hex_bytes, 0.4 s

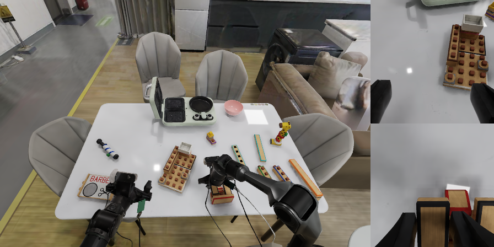R 153 805 373, -2 100 8, 99 1 13, 30. L -166 648 310, 14 57 81, 98 3 -19, 75. Camera 875, 2 73 69, 100 -2 0

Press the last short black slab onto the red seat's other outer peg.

7E281882F7FD81E80BC987FF7F680780B7F98051AA
